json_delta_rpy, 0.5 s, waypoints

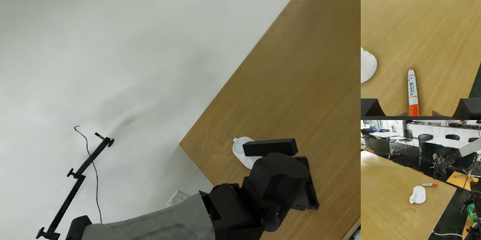R 483 -216 79, 69 15 -71, 21 -98 0, 37. Camera 372 -399 547, 28 84 -46, 46 -54 -71

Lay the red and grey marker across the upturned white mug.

{"arm": {"position": {"x": 18.7, "y": 15.5, "z": -50.2}, "rotation": {"roll": 1.1, "pitch": 1.5, "yaw": 7.0}, "grip": 0.51}}
